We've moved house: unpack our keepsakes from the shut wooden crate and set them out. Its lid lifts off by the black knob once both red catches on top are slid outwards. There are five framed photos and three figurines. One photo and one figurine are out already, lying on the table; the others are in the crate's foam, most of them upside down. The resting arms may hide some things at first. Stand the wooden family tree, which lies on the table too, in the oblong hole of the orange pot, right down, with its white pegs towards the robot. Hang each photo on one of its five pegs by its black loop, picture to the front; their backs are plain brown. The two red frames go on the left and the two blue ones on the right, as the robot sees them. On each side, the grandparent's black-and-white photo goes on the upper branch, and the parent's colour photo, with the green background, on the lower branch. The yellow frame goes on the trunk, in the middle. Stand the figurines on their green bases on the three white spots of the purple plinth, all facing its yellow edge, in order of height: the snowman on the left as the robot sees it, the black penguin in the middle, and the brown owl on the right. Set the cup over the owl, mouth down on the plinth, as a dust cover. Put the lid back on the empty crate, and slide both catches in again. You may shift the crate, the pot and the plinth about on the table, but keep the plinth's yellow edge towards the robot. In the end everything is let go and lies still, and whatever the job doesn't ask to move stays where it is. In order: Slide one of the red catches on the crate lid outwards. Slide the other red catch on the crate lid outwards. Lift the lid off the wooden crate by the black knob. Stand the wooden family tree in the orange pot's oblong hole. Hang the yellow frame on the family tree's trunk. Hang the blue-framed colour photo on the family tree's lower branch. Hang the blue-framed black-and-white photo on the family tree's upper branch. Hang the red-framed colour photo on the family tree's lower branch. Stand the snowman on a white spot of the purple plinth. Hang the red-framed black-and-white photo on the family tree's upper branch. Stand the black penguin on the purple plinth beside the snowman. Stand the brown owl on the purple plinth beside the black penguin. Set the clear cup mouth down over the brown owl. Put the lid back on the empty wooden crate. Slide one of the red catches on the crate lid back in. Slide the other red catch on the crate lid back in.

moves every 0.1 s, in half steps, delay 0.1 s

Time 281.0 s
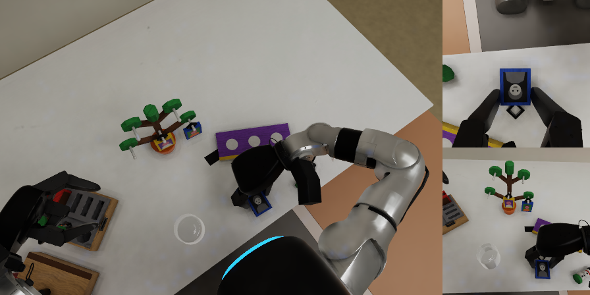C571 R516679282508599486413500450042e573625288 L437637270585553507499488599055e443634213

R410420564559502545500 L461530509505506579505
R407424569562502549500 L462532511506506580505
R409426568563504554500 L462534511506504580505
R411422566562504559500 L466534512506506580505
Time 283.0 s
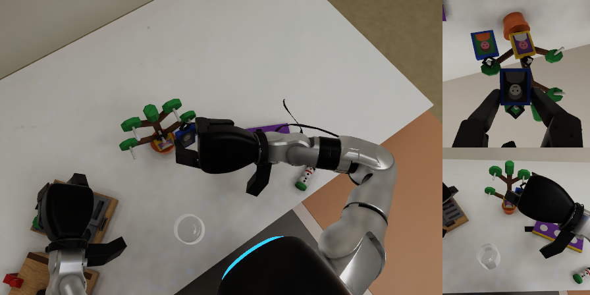C571 R478650308437544564423474441042e567636289 L407671278432570520529502596055e447644206

R499494502 L502504501500500500505
R499494502 L502504501500500500505
R499496502 L502504501500500500505
L502502501500500500505
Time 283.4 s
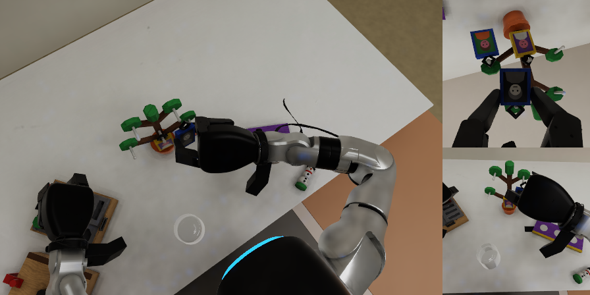C571 R478650309436543564423474441042e567637289 L407671278432570520529502596055e447644206

L500502500500500500505
L500500500500500500505
R494500506503496507500 L494506501500500500505
R487504513508492514500 L489512502500500500505
R485508519507494511500 L483514504500498500505
R487512520 L486512503500500500505
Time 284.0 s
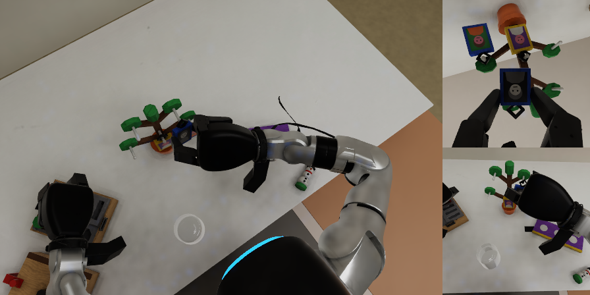C571 R476649311432536563427471438042e565638289 L406673279432570520529501596055e447645207

R490510515 L489512502500500500505
R493510507 L494508501498500499505
R496508507 L496506502498500499505
R495506508 L495506504500502500505
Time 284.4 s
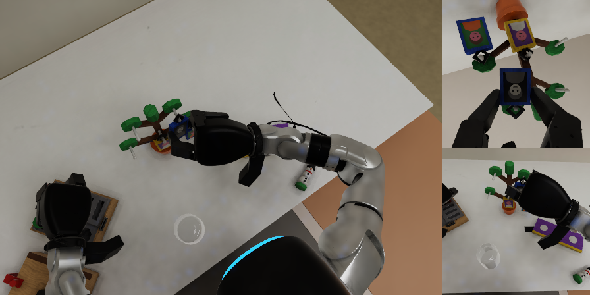C571 R475650313432536564427471438042e563639290 L405674279432570519529501596055e447645209

R492506512 L493508503500502500505
R494508513 L493508503498500499505
R497508508 L496506502498500499505
R499506502 L499504502500500500505
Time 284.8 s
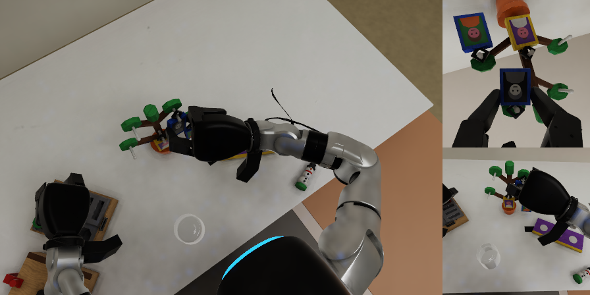C571 R474650316432536564427472438042e561639291 L403675279432570519529501596055e447645210

R499504497 L502502501500502500505
R499504494 L502500501500502500505
R499504494 L500500500500500500505
R499504497 L498500499498500499505
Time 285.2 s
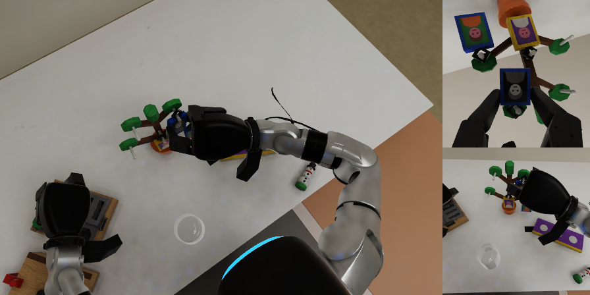C571 R474650316432536564427472438042e561639291 L403676280432570520529501596055e447645210

R499504497 L500500500500500500505
L500500500500500500505
L500498500500500500505
L500498500500500500505
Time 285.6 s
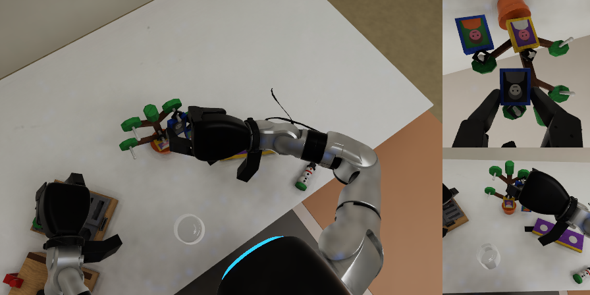C571 R474651315432537563427472438042e561639291 L403676280432571520529501596055e447645210

L500498500500500500505
R500500500500500500524 L500498500500500500478
R500500500500500500524 L500498500500500500478
R500500500500500500515 L500500500500500500486
R500500500500500500511
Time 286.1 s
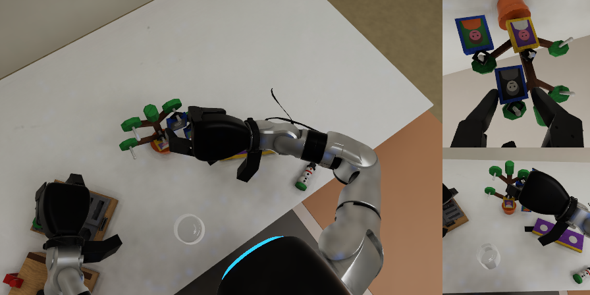C571 R474651315432537563427472438051e561639291 L403676280432571520529502596043e447645210

R500500500500500500509
R500500500500500500508
R500500500500500500507
R500500500500500500506
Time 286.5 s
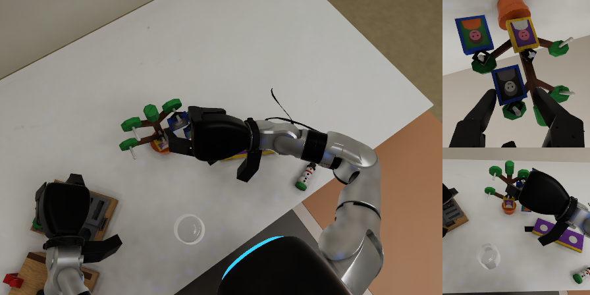C571 R474651315432537563427472438054e563638290 L403676280432571520529502596043e447644210

R500500500500500500506
R521488478500500500506 L500464500
R543476459500500500506 L500428500
R545470451494498501505 L504414500
R533466455492496505505 L503416502502500497500
